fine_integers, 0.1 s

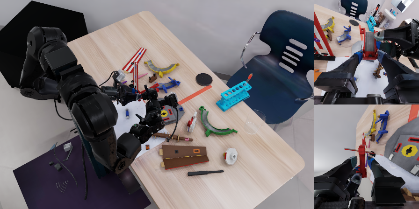R 296 31 145, 46 80 -38, 8 -46 -89, 26. L 250 57 139, 88 -36 -31, -21 -88 43, 36. Camera -98 -572 1094, 33 47 -82, 83 -56 1
29590,3095,14479,-19849,2192,-5319,2626,24975,5688,13867,22102,888,14590,3596

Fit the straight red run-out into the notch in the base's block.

29619,3012,14570,-19867,2222,-5363,2680,24973,5687,13866,22100,896,14587,0
